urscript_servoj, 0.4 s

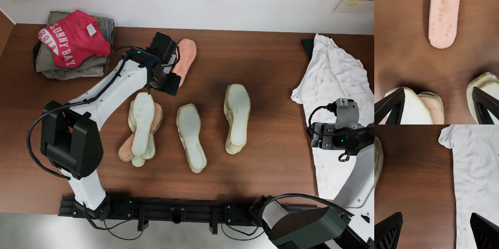R joints -46 76 64 -58 -20 -43, 243 -411 189, 46 2 -89, 2 -100 -1, 80. L joints -25 115 92 -50 -4 -9, 413 74 119, 30 -7 -95, -25 -97 -1, 79. Camera 43 -25 810, 31 1 -95, 4 -100 0
servoj([-0.7997, 1.3311, 1.1147, -1.0159, -0.3491, -0.7463]) # right
rq_move(41) # right
servoj([-0.4324, 2.0012, 1.5970, -0.8757, -0.0772, -0.1583]) # left
rq_move(43) # left

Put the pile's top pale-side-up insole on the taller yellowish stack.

servoj([-0.4741, 1.5004, 1.0253, -0.7494, -0.1651, -0.3473]) # left
rq_move(41) # left
